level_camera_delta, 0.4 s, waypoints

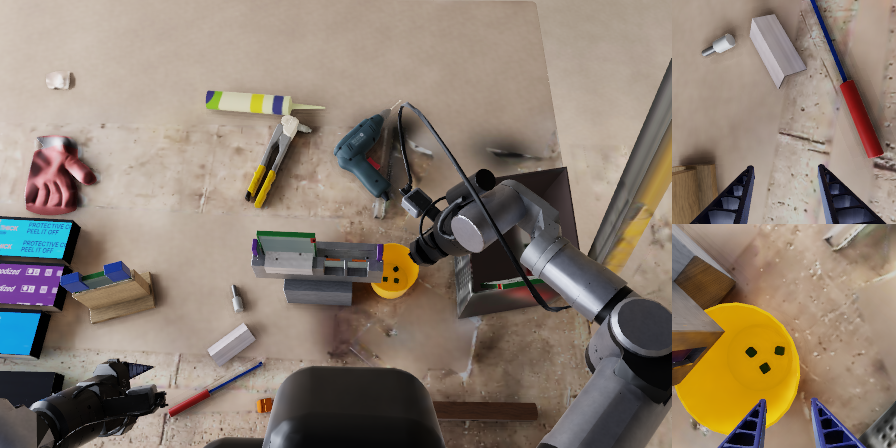R 151 1044 416, -34 92 21, 74 13 66, 30. L -352 1035 160, 40 81 44, 15 41 -90, 43. Camera 1173, -1 91 41, 100 1 0

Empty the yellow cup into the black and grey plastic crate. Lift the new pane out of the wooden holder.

R503521507498497502500 L431437602495490523501
